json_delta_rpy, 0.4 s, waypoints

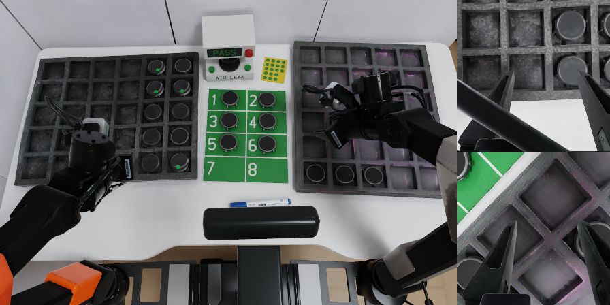R 342 -205 69, 40 37 -84, 68 -73 0, 56. L 259 272 124, 64 -1 -77, -1 -100 0, 59. Camera 9 25 790, 35 1 -94, -2 -100 -2

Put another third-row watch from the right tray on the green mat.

{"right": {"position": {"x": 20.0, "y": -124.8, "z": -6.2}, "rotation": {"roll": 0.0, "pitch": 0.5, "yaw": -2.1}}, "left": {"position": {"x": 0.2, "y": 0.3, "z": 0.0}, "rotation": {"roll": 0.0, "pitch": 0.0, "yaw": 0.1}, "grip": 0.59}}
